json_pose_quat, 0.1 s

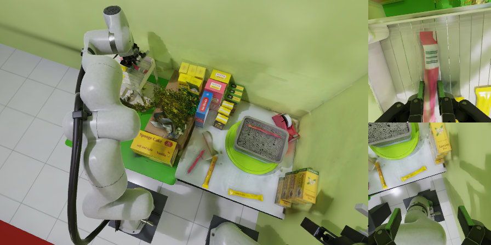R 149 -369 506, 25 -7 -97, -26 -96 0, 91. L 653 520 237, 0 0 -100, -98 18 0, 24. Camera 107 26 1134, 33 12 -93, 34 -94 0
{"right": {"position": [0.149, -0.369, 0.506], "rotation": [0.018, 0.983, -0.131, 0.131], "gripper": 0.091}, "left": {"position": [0.653, 0.520, 0.237], "rotation": [0.000, -0.640, 0.768, -0.003], "gripper": 0.024}}

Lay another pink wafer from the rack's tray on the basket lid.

{"right": {"rotation": [0.018, 0.983, -0.132, 0.130]}, "left": {"position": [0.654, 0.521, 0.237], "rotation": [0.001, -0.640, 0.769, -0.003], "gripper": 0.009}}
